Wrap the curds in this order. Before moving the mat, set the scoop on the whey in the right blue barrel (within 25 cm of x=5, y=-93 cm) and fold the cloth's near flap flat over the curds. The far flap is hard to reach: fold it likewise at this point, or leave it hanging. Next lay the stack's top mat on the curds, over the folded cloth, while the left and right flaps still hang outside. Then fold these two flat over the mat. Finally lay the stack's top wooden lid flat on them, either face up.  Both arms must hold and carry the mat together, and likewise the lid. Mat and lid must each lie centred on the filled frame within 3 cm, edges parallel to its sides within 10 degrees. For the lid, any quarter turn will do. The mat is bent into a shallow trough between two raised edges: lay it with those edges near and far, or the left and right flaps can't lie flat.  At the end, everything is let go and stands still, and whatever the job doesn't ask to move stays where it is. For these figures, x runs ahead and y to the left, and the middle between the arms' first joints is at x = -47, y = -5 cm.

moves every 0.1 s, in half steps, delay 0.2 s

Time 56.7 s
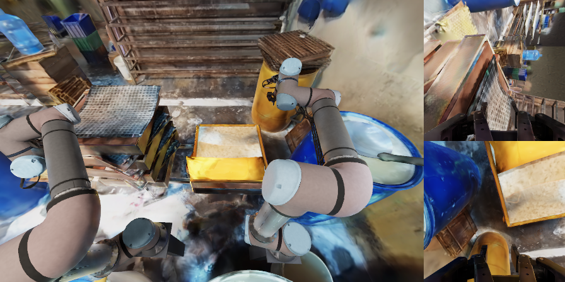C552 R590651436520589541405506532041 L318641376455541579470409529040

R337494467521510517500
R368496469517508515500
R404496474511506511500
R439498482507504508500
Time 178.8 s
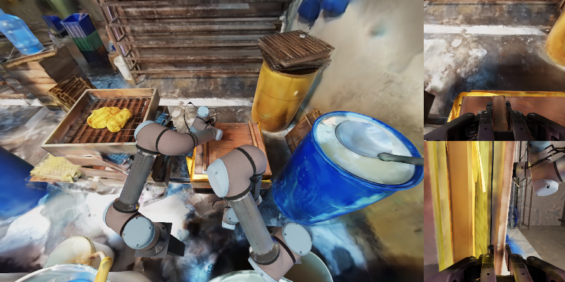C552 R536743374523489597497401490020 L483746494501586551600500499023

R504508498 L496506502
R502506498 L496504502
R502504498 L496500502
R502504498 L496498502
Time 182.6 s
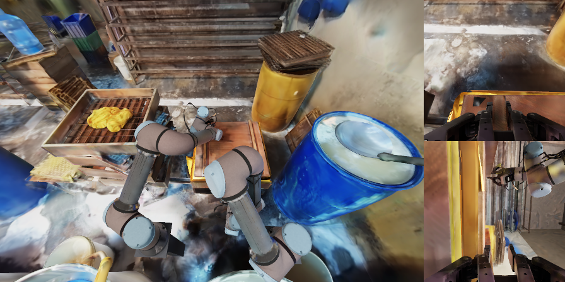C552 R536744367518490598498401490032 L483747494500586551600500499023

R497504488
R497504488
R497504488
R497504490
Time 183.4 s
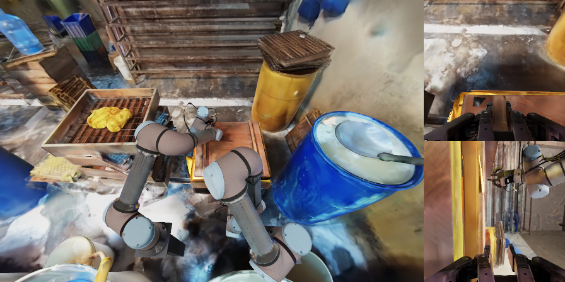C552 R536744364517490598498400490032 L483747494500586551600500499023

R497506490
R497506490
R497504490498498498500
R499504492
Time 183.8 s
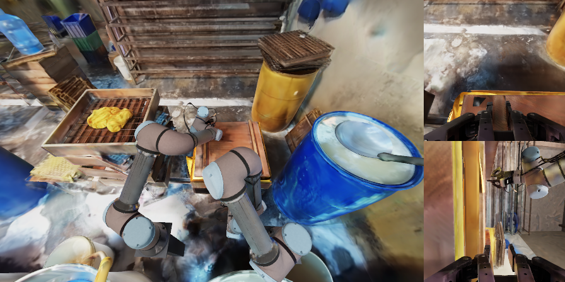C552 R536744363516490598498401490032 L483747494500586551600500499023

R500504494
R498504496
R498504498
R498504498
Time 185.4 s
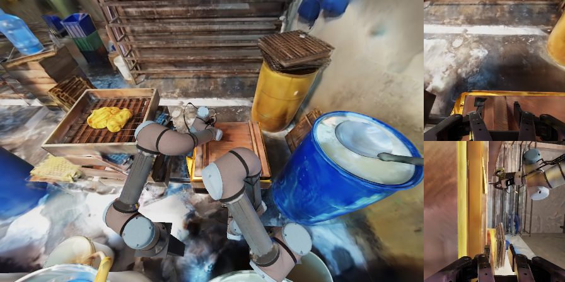C552 R535745362515491598498400491032 L482747494500586551600501500050

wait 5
R500492500 L500490496
R502484498 L499478490
R502478494 L499468486
R503474492 L499462482
R503478492 L499470486
R503478492 L499468484
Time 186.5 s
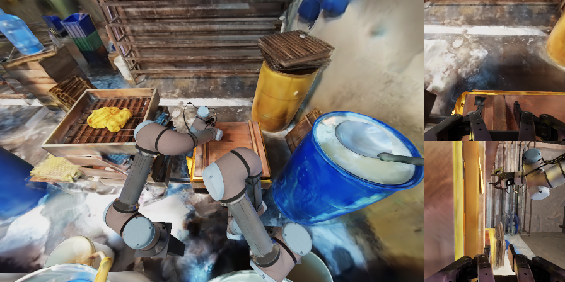C552 R535743362515490598498400491032 L483745493500586551600501500050

R503478492 L501466484
R503476490 L501462482
R503474490 L501458480
R503478492 L499468484
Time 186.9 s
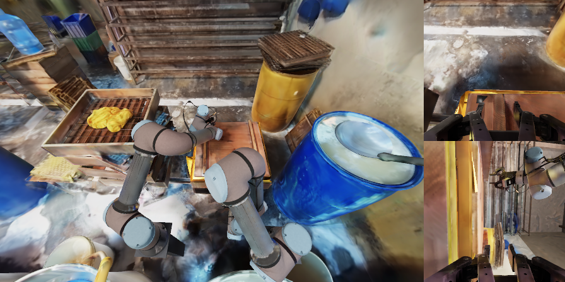C552 R536740361515490598498400491032 L483740491500586551600501500050

R502484494 L499478488
R502492496 L499488492
R500496496 L500494496
hold
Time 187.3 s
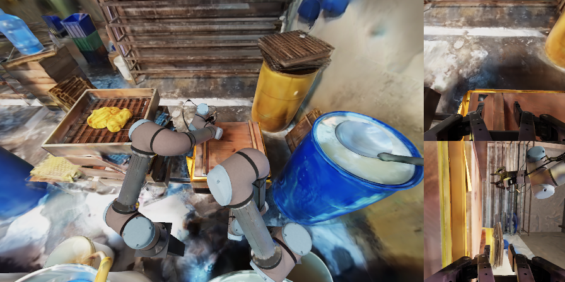C552 R536738361515490598498400491032 L483736489500586551600501500050

hold
hold
hold
hold
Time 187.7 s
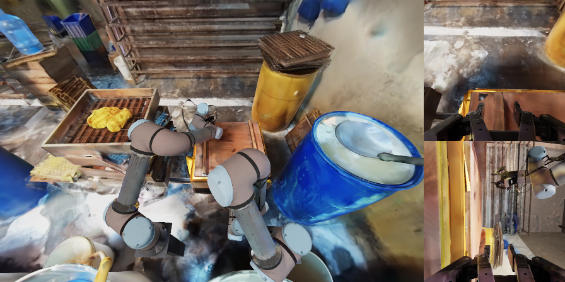C552 R536737360515491598498400491032 L483735489500586551600501500050

hold
hold
hold
hold
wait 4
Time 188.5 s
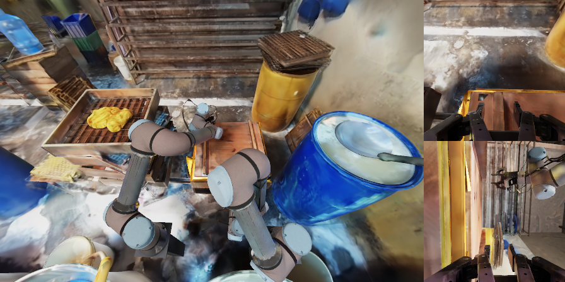C552 R536737360515491598498400491032 L483736489500586551600501500050

hold
hold
hold
hold
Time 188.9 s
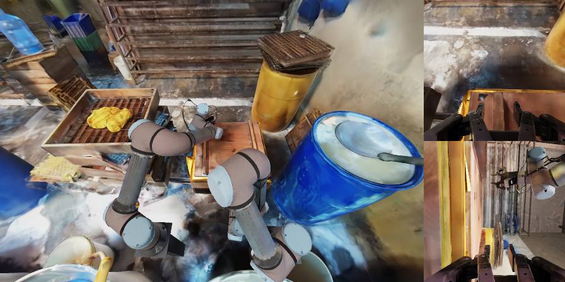C552 R536737360515491598498400491032 L483736489500586551600501500050

hold
hold
hold
hold
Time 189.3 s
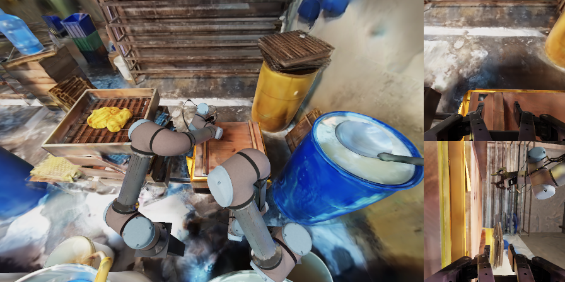C552 R536737360515491598498400491032 L483736489500586551600501500050

hold
hold
hold
hold
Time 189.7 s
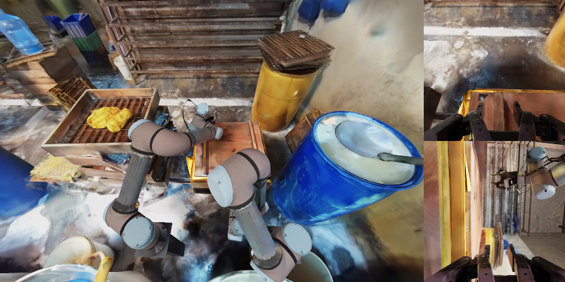C552 R536737360515491598498400491032 L483736489500586551600501500050

done
